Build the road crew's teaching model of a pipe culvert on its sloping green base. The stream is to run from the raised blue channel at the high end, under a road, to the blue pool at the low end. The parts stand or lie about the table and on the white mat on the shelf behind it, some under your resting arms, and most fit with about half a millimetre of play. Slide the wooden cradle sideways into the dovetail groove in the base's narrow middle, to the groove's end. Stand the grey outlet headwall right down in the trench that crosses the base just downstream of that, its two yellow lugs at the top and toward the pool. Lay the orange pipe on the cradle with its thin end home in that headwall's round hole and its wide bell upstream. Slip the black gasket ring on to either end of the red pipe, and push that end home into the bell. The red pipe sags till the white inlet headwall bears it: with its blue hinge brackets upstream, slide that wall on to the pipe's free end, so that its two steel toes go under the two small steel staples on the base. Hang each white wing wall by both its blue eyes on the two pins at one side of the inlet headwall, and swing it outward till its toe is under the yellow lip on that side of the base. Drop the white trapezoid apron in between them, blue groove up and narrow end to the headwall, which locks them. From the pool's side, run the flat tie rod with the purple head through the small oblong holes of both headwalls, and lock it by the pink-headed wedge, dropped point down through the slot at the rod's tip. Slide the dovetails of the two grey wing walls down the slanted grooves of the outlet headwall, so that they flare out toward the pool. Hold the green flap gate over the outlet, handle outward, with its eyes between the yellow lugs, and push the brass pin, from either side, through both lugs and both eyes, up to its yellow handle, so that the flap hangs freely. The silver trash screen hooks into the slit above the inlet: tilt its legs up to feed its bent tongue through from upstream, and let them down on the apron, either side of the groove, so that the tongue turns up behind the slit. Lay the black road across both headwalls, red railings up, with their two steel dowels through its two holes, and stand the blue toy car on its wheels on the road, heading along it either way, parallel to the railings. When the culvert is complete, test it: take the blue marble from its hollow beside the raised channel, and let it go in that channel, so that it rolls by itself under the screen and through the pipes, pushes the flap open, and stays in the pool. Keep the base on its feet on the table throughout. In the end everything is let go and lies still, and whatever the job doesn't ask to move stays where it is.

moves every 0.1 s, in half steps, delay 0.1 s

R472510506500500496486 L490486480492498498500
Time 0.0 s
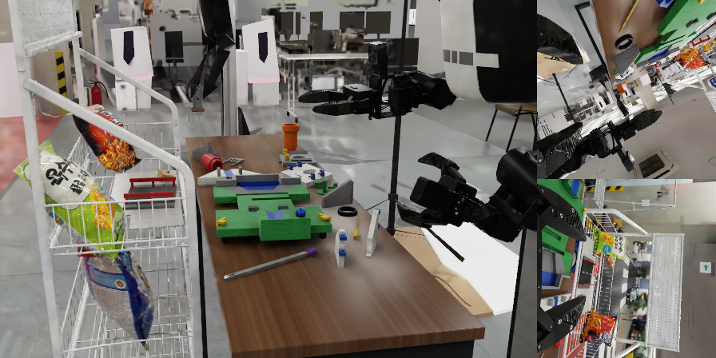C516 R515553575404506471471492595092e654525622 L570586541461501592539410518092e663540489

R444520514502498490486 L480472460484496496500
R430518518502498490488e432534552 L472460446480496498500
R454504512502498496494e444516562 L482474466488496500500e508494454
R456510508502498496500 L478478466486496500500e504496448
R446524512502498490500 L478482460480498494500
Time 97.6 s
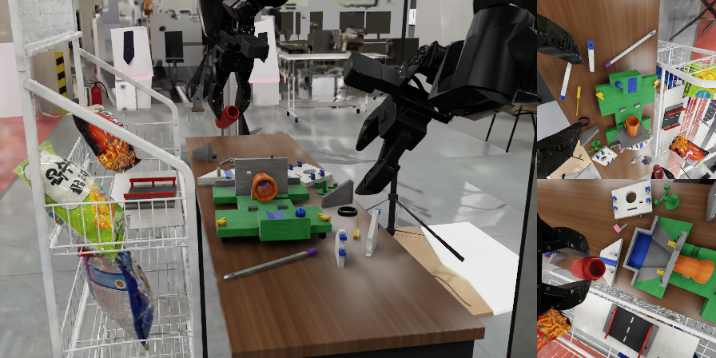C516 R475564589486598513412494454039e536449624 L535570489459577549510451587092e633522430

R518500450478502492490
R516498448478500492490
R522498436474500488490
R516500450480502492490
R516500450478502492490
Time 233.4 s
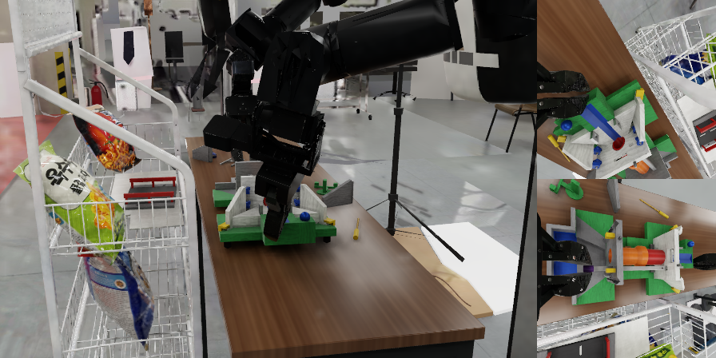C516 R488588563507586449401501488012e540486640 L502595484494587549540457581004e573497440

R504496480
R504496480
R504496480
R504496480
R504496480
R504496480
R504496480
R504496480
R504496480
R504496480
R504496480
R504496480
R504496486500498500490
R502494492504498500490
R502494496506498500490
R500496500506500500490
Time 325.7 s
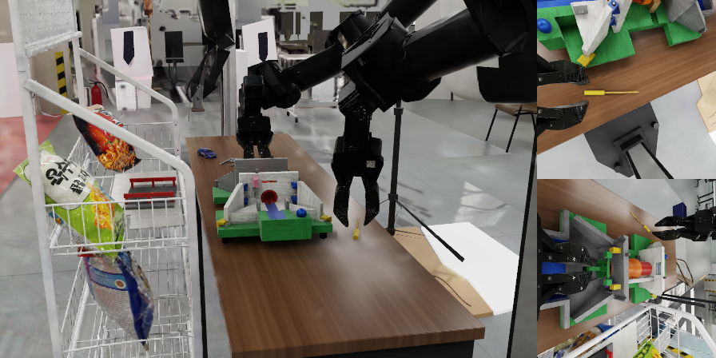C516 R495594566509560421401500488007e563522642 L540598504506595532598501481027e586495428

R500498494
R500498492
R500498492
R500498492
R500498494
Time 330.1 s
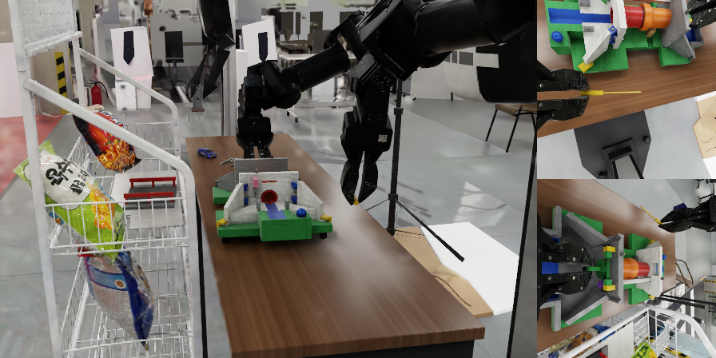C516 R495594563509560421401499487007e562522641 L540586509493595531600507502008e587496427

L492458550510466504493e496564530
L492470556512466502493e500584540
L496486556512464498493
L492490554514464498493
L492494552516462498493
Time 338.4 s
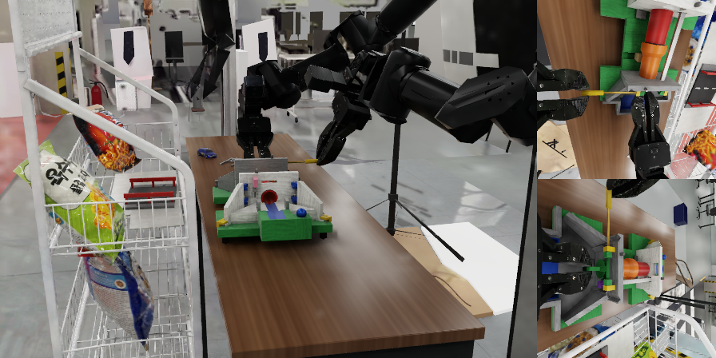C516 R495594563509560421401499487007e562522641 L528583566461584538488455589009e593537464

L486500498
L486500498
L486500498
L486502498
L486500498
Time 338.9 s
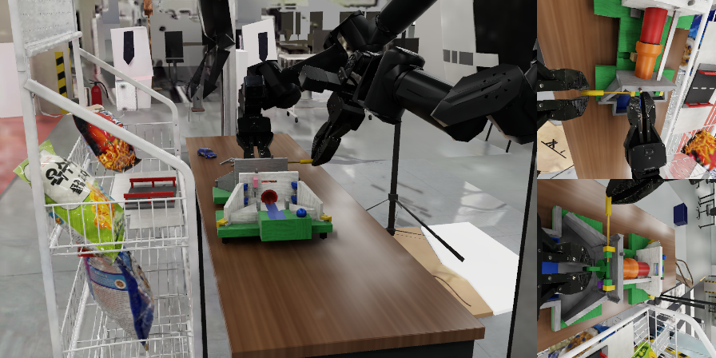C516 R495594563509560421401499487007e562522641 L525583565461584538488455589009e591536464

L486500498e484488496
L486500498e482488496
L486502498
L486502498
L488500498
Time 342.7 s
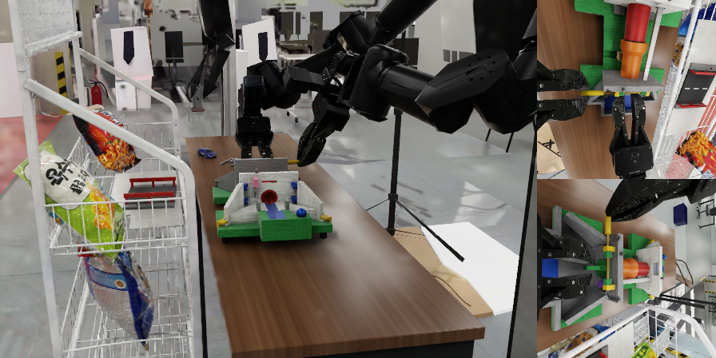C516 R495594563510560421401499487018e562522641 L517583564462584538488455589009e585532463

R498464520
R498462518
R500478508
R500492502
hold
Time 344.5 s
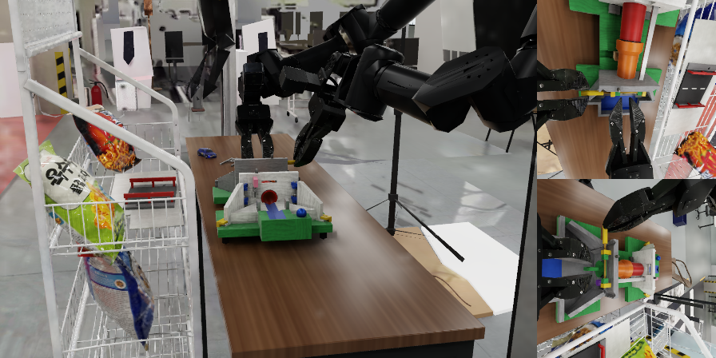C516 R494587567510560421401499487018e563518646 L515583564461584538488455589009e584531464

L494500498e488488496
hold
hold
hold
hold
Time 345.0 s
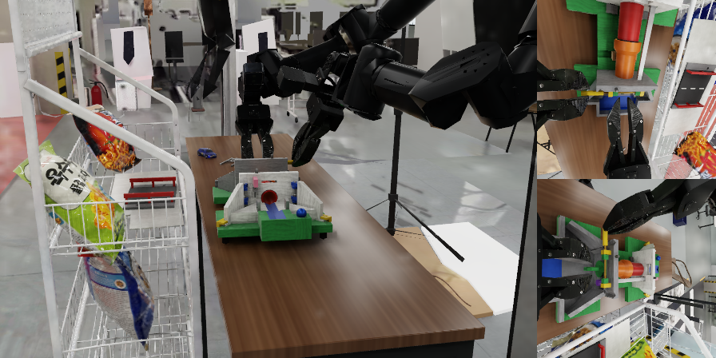C516 R494587567510560421401499487018e563518646 L514583564461584538488455589008e582530463

L498500500
L496500500
L496500500
L494500498
L494500498
L494500500
L494500500
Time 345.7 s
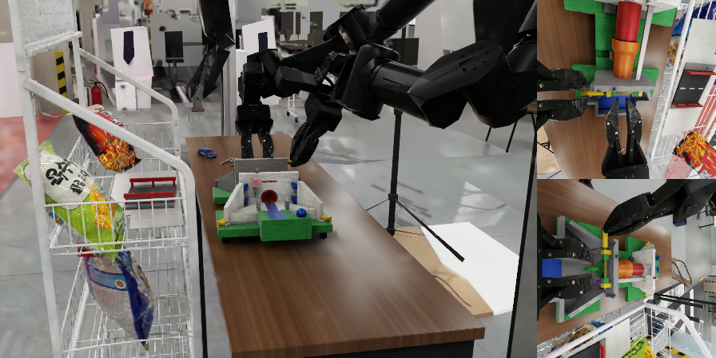C516 R494587567510560421401499487018e563518646 L513583564461584538488455589009e582529463

L494500498
L494500498
L494500498
L496500500e490490496
Le492490496
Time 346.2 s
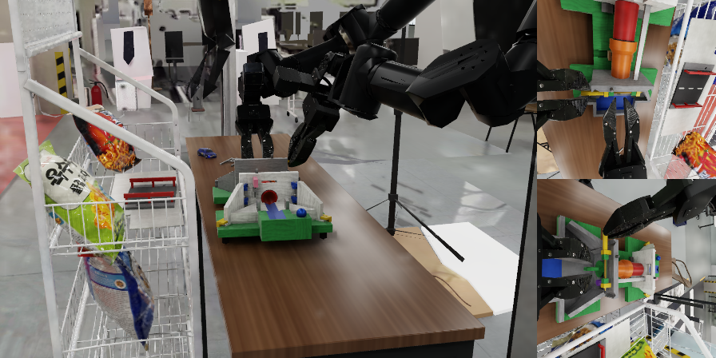C516 R494587567510560421401499487018e563518646 L512583564462584538488455589009e581529463

hold
hold
hold
L500500500500500500518
L500500500500502500518
L500500500500502500515
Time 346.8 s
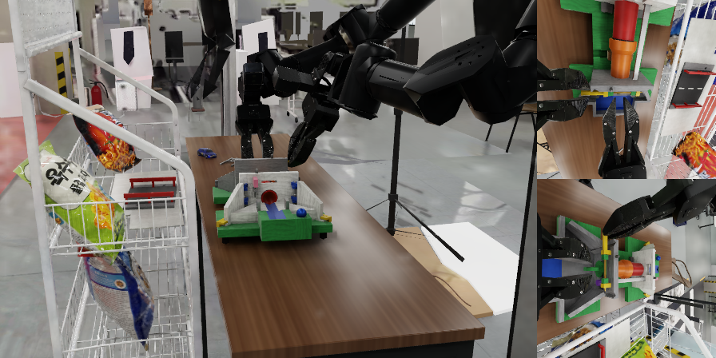C516 R494587567510560421401499487018e563518646 L512583564462584538489455589015e580528463

L498502498498500500506
hold
hold
hold
hold
R492498530508506498540 L508486494
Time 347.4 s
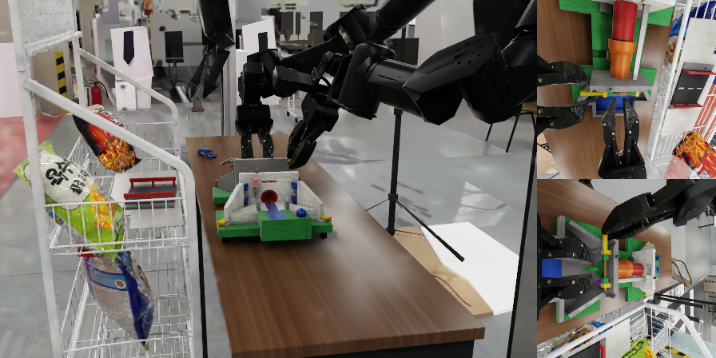C516 R494587567510560421401499487018e563518646 L511583563462584537489456589025e580528462

R484498560514512494540 L514474488
R477496576518514496537 L514466486
R478498572518514496519 L518470468498506502526
R476498570518514496509 L522476452494512504526
R476498570518516496500 L520478442490514506520
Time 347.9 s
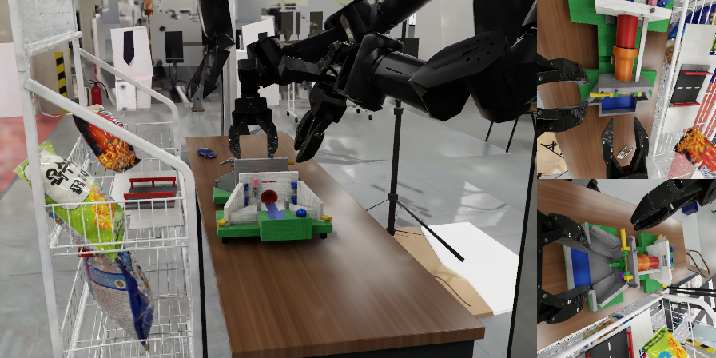C516 R491587581505570429400505498062e564512652 L516578559463585537492457590037e581526457

R478500570518516498500 L524480440488516506521
R480504572518514498500 L524484434488518506516
R480508572518514498500 L524488430488520506511
R486504544510510500500 L512490456492512504500
R486508546510510500500 L512494458492512504500e516486472
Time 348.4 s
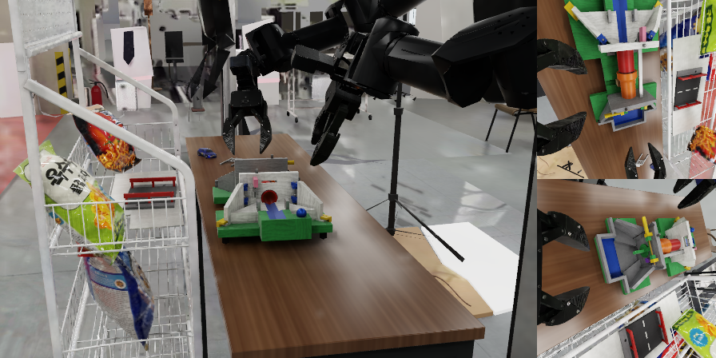C516 R486588598499580439401507511064e565507656 L522575543464587534508466594064e585519444

R482512560514514498500 L524496446490518506500e524482462
R477514578520518498500 L524498428488518506500
R477514576518518498500 L526500430486520506500
R479516574518516498500 L524498430486520506500
R477520576518518498500 L524500430488520506500
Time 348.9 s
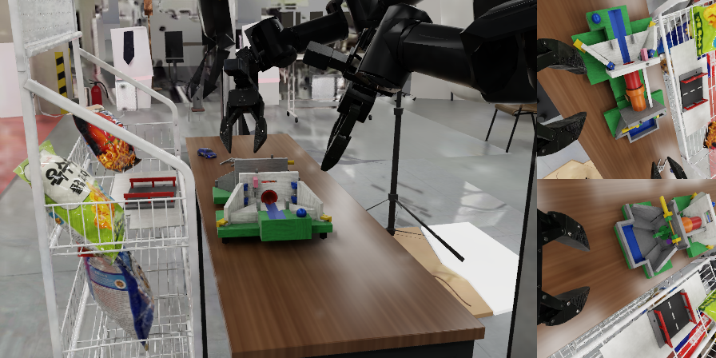C516 R482592613494587451403507525064e565504657 L528575528466589531525477594064e590512434

R477520574516518500500 L524506430488520506500
R479522574516518500500 L524508430486520504500
R482524572516518500500 L526506432486520504500
R486514544510510500500 L514502458492512504500
R488516542508510500500 L516506458494512504500
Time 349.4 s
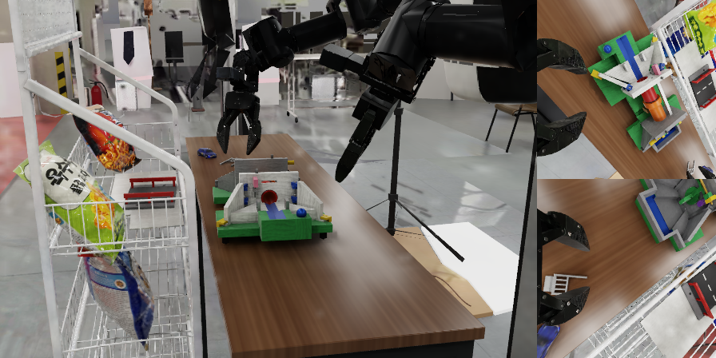C516 R478597630488593464408503539064e564504656 L535577512468591527542488590064e597504425

R484522554512514500500 L524512446492518504500
R484526566514516500500 L522514432488518504500
R486516544510510500500 L514508458492512502500e524492488
R492506522504504500500 L510506466494510502500e520496492
R496500506 L514508470494510502500
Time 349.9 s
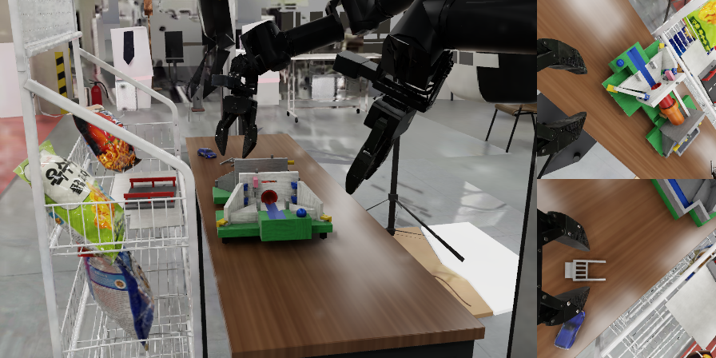C516 R475602641486595473412500548064e562505654 L539579500469592525554495584064e604500421

L514510468494510502500
L514508476496508502500
L510506478496506500500
L510504484498506500500
L506504486498504502500
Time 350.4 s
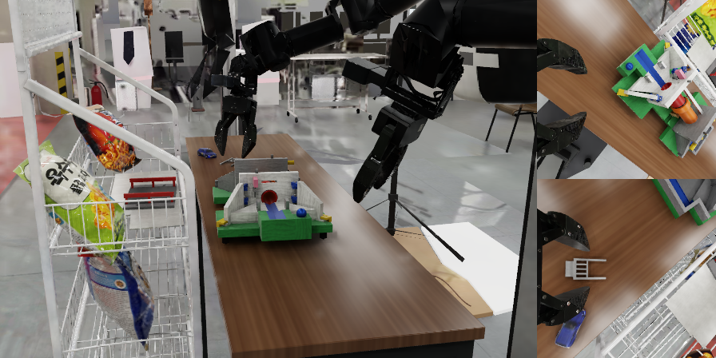C516 R474602641485595473412500548064e562505654 L542581494470592524560499580064e608498419

L506504486496504502500
L508504488
L508504486498504500500
L506504490
L506502498
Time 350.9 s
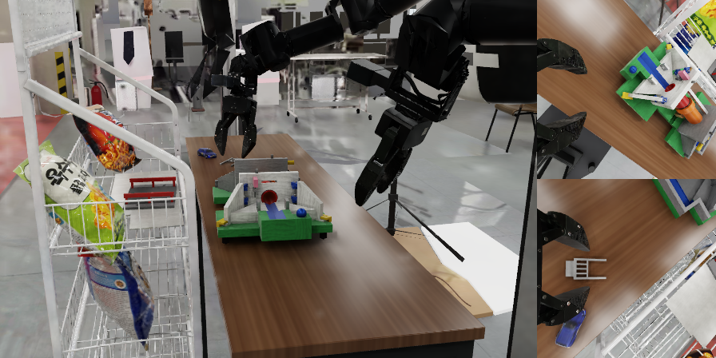C516 R474602641485595473412500548064e562505654 L543582490469592523563502578064e610496417

L506502500
L504502500
L504502500
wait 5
R500506500
R500512498
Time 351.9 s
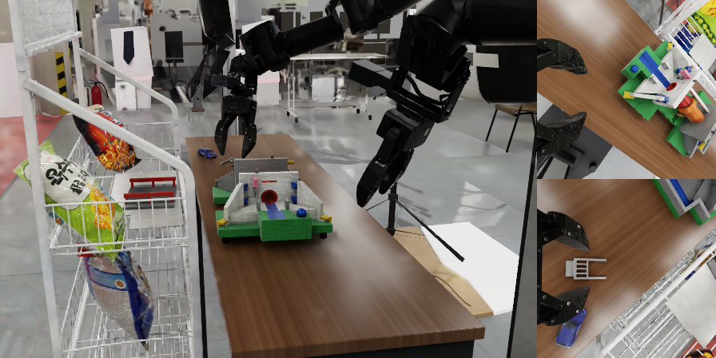C516 R474602641485595473412500548064e562506654 L544582490470593523563501578064e610496417

R500516496502502500500
R498518494
R500512496
R500506496500500500460
R498502500500500500460
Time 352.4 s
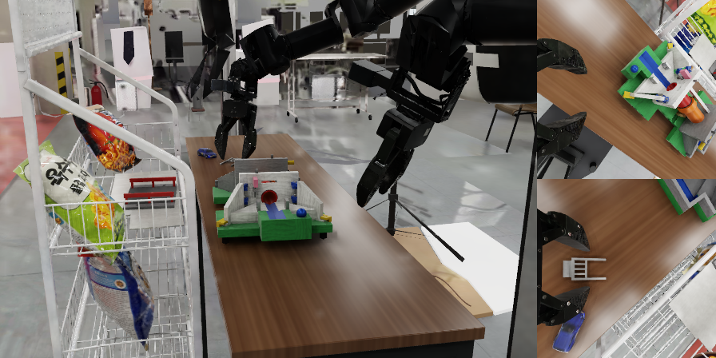C516 R474604641485595474413500549060e561507653 L544582490470593523563501578064e610496417

R500502498500500500464
R500502498500500500482
R502502496500500500482
R502502498500500500482
hold
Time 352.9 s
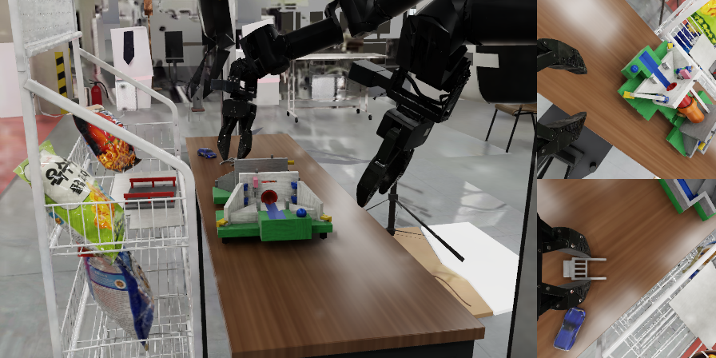C516 R474604641485595474413499549039e561506654 L544582490470593523563501578064e610496417

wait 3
R508466488500496500490
R514428478502492502490
R514398466504486506490
R518394452506482506490
R528406434506476506490
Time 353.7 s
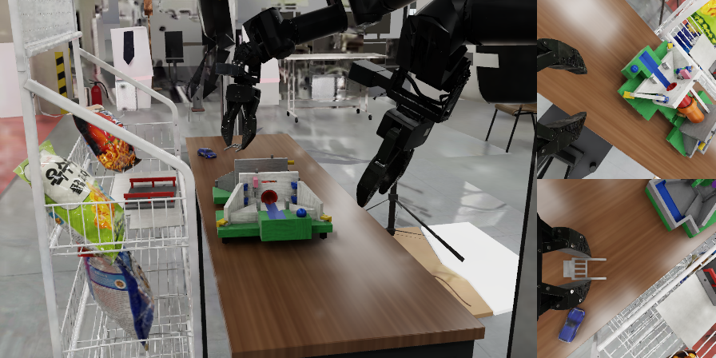C516 R478591637486596476410498544039e566499660 L544582490470593523563501578064e610496417

R535412424504472506490
R537440426502472504490
R534462432502474504490
R534474438502476502490
R520482462500486502490
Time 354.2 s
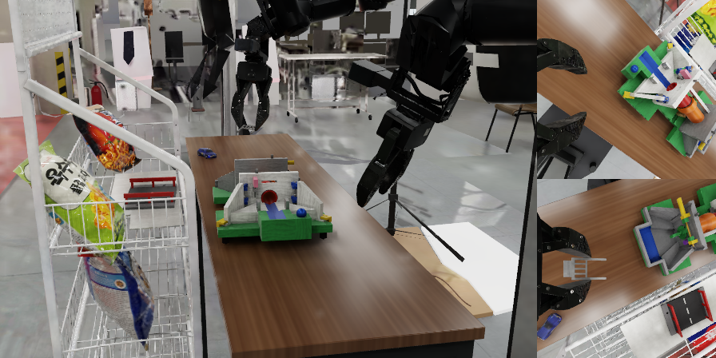C516 R487576620488596475403494522039e569491665 L544582490470593523563501578064e610496417

R520490462500486502490
R528494452502480502490
R536494436500474500490
R522494458500484500490
R518494458500484502490
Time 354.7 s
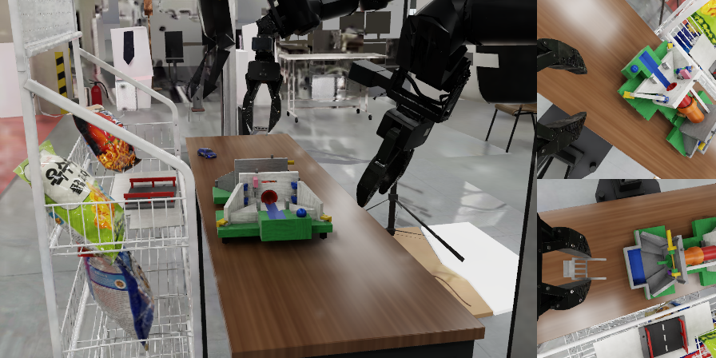C516 R495575608493596474400494506039e570491665 L544582490470593523563501578064e610496417

R526494448500480502490
R536496432500476500490
R522494458500484500490
R520494458500484502490
R524494450500480502490
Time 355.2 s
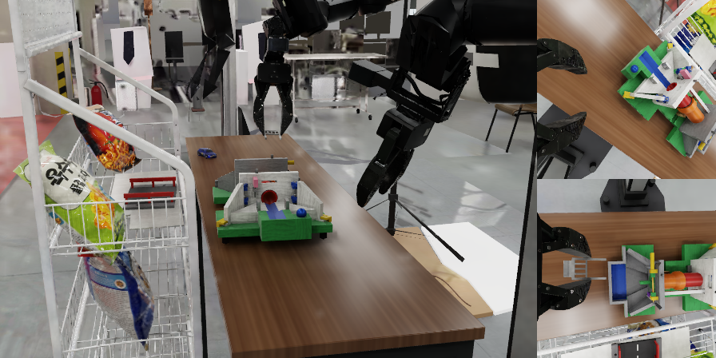C516 R502575596497596473401494491039e568493663 L544582490470593523563501578064e610496417

R536496432498474500490
R520496458500484502490
R520494460500484502490
R526494450500480502490
R536494434500476500490
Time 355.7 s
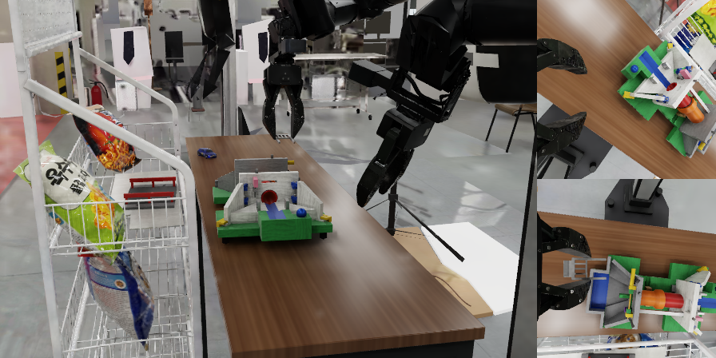C516 R510575584501596473404494474039e565497661 L544582490470593523563501578064e610496417

R522494458500484500490
R520494458500484502490
R524496450500480502490
R536496432500476500490
R518496460500484502490
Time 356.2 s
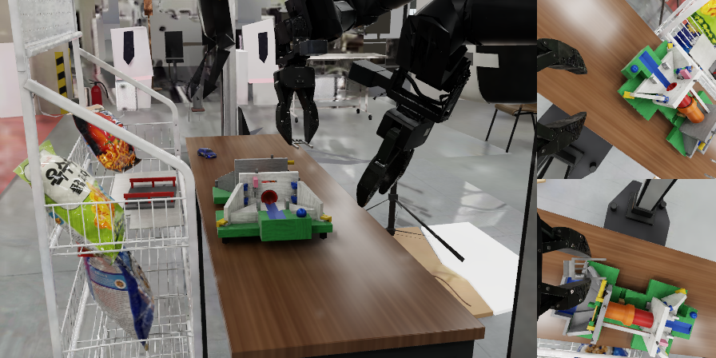C516 R518575571507596474410495457039e561502656 L544582490470593523563501578064e610496417

R520498460500484502490
R524500452500480502490
R536502434500476500490
R532512440500478500490
R530522442500478498490
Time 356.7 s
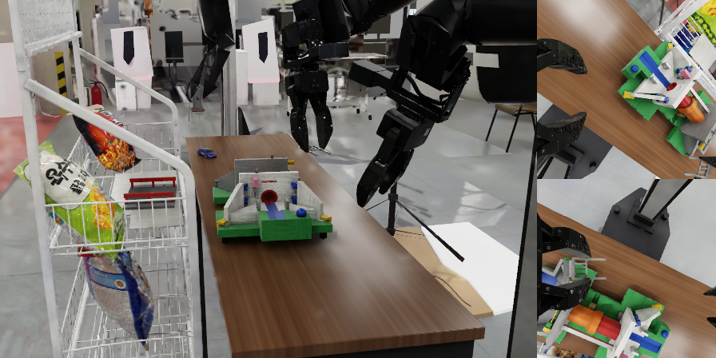C516 R526576558511596475419495442039e556507648 L544582490470593523563501578064e610496417

R524524454502480498490
R520534458500482498490
R518546460500484498490
R514544470502488498490
R512546476502490498490
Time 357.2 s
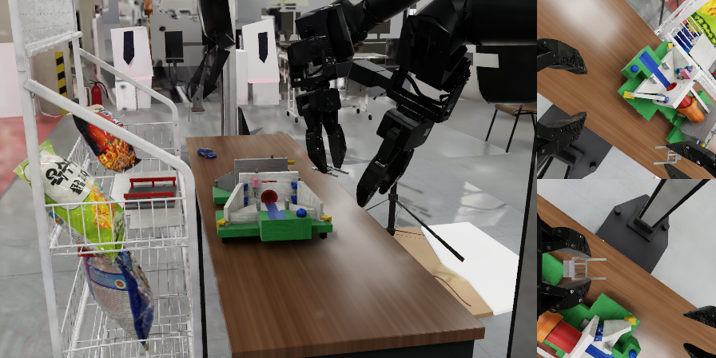C516 R534585545518596478430497429039e551513638 L544582490470593523563501578064e610496417

R506546478500492498490
R506544482500492496490
R502530488
R500526492502498500490
R500522492502496500490
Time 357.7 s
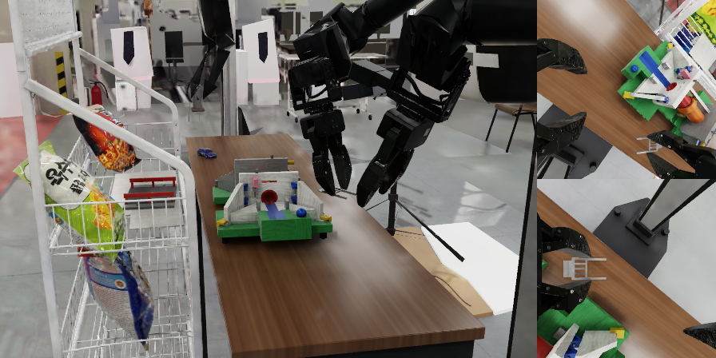C516 R537595540522595479435499424039e550517632 L544582490470593523563501578064e610496417

R498520494
R494516496
R494514498500498500490
R498514496
R496514496
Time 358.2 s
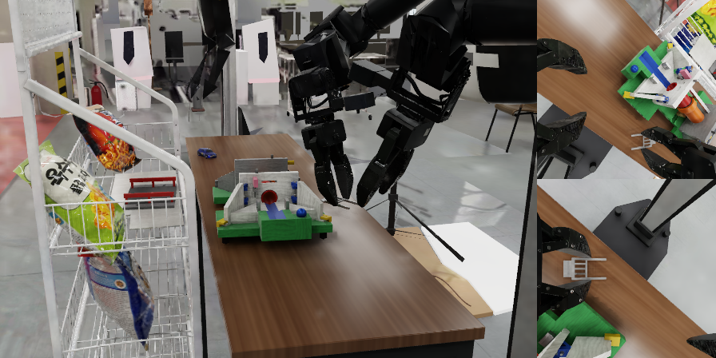C516 R538599539524595480437500423039e550518630 L544582490470593523563501578064e610496417

R498512496
R494508498
R494502500
R492500500
R492498500
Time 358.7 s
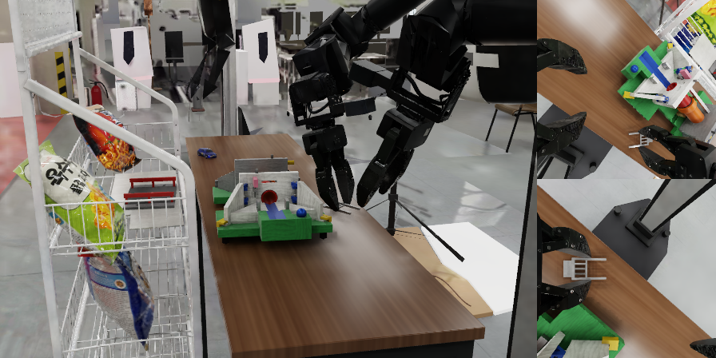C516 R538602538524595481437500423039e550519629 L544582490470593523563501578064e610496417

R492498500
R494498500
R494498500
R496498500
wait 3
R498506502500498498490
R496512502
R496512502
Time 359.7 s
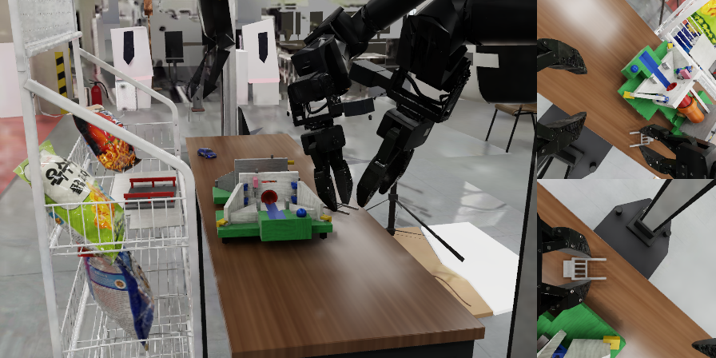C516 R537602538524595481437500422039e550519628 L544582490470593523563501578064e610496417

R500510500
R504510500
R504508500
R506504500
R504502498
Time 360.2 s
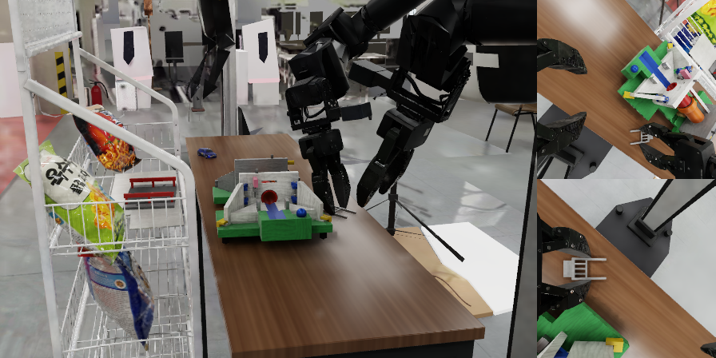C516 R536604539524595481437500422039e550520628 L544582490470593523563501578064e610496417

R504502498
R504502500
R504502500
hold
hold
hold
